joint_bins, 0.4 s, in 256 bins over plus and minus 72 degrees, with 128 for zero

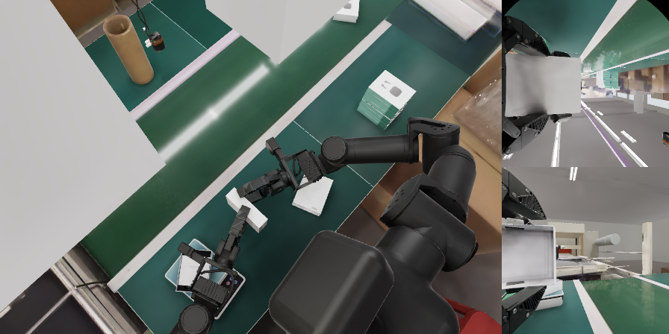R joints -5 -62 38 -108 -125 30 26, 355 -66 178, 35 94 0, 0 -1 -100, 108. L joints -49 51 -102 -118 132 -9 -24, 314 -82 178, 34 -94 1, -1 1 100, 93. Camera 166 59 1075, 24 -25 -94, -72 -69 0

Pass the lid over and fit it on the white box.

133 118 126 127 127 128 137 255 121 142 127 120 126 139 135 212
